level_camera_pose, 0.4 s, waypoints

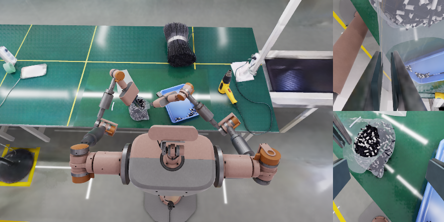R -83 1135 681, -53 77 36, 73 19 66, 78. L -211 1182 676, 40 88 -27, 39 10 92, 8. Camera 1354, -1 88 47, 100 1 0
R479784420447577536573519566078 L447796419540588473539510592008

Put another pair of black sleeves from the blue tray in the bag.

R515802415471590533589512545078 L447796419540588473539510592003
